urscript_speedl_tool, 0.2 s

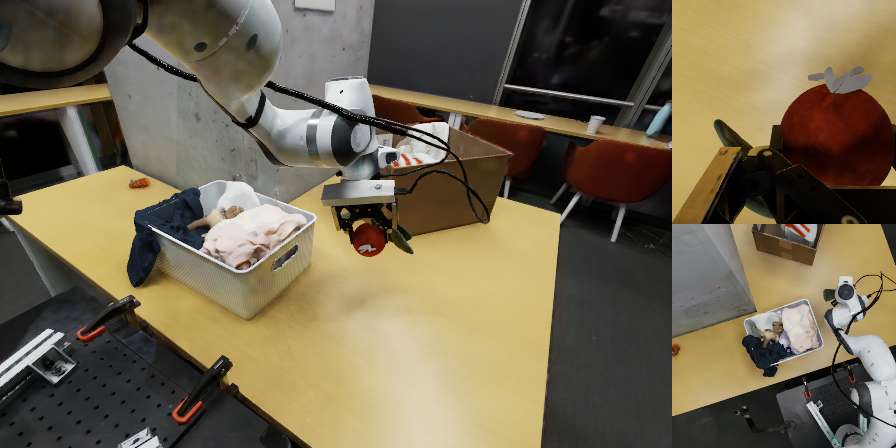R 102 426 610, 23 97 -2, -95 23 19, 73. Camera 621, 3 54 84, 100 -6 0

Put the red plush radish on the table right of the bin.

speedl(in_tool([0.016, 0.067, 0.249, -0.01, -0.01, 0.01]), a=5)
rq_move(159)
